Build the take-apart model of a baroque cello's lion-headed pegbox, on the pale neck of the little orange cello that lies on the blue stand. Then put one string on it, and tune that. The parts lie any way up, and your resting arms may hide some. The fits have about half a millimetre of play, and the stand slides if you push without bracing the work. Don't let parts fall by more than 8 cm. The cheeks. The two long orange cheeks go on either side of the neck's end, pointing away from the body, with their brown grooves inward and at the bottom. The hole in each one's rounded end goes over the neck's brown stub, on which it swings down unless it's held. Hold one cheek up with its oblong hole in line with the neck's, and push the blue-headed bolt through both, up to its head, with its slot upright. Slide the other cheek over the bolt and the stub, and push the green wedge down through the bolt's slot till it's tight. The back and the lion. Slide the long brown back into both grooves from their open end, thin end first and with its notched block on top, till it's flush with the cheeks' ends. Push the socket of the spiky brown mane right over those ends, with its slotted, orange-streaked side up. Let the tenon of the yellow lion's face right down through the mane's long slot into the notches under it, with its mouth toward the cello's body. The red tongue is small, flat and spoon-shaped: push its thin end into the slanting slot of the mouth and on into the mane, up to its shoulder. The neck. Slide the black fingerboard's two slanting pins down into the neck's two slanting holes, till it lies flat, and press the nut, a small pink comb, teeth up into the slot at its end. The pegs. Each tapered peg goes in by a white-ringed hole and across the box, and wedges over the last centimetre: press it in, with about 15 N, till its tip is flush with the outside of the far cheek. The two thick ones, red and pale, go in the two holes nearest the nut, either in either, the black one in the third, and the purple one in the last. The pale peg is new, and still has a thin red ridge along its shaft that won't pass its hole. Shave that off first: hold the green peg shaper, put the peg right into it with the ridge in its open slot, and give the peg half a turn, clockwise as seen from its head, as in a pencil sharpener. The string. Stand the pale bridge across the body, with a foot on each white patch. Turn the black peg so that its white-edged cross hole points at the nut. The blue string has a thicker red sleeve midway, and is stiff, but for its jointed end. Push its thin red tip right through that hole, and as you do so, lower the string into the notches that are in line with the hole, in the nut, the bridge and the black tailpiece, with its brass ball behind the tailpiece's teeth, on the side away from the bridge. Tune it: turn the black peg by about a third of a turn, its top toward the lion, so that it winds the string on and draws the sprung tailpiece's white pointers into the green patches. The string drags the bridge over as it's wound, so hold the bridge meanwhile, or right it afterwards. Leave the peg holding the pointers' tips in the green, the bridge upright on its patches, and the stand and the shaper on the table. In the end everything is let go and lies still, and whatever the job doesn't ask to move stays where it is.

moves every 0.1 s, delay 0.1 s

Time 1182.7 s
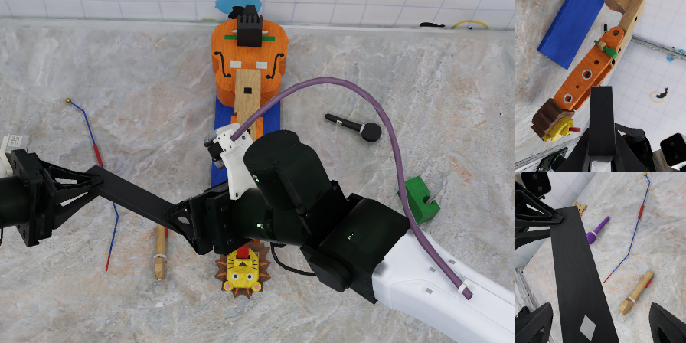C562 R481657321423555533562551560066 L458658331582544536527413542012

R490475509507497508500 L531495499499517497490
R490475509506497508500 L519500496498511497490
R490475509506497508500 L511503494497508496490
R491478508506497507500 L507505494496506496490
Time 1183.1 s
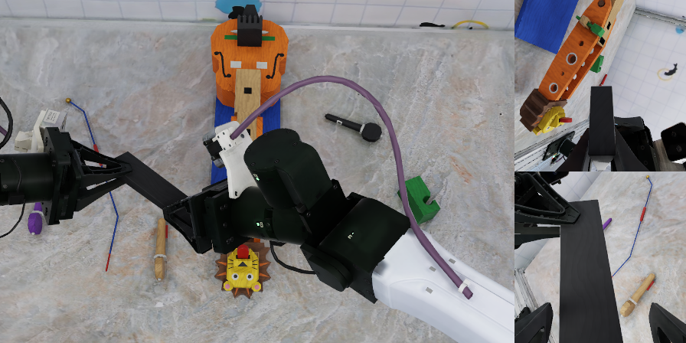C562 R480654322421552533560551562066 L463656332585543530531413538012

R494485505504498505500 L506506494496505497490
R497493502502499502500 L506505495497505497490
R498499501 L506505496497504497490
L505504496497504497490
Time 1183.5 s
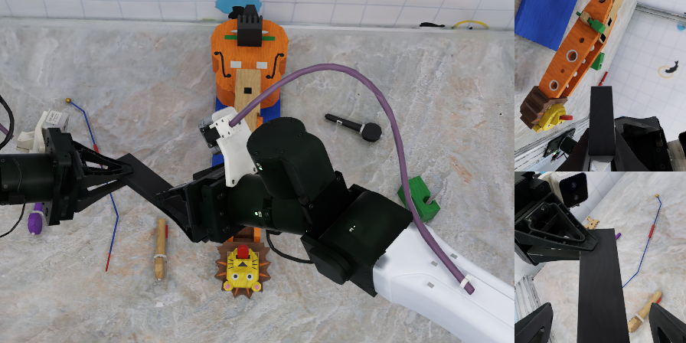C562 R478650323418547533556551565066 L463657331586543527530413539012

L504503497498503498490
L502501497
hold
hold
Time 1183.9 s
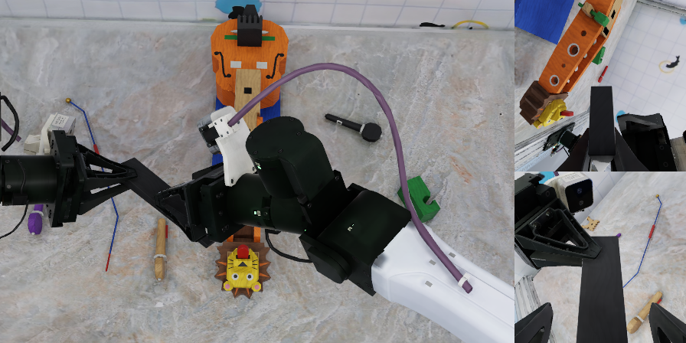C562 R478651323418547533556551565066 L464657331588542525530413540012

hold
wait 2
R491505502501500500500
R480509505
R476512506
